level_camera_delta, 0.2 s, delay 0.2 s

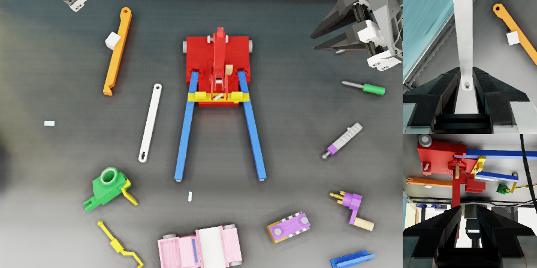R 174 632 325, -72 67 -15, 21 0 -98, 16. L -209 596 424, 2 94 34, 62 25 -74, 12. Camera 780, -1 96 27, 100 1 0

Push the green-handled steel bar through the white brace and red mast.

R500500500500500500501 L526490538528502472488
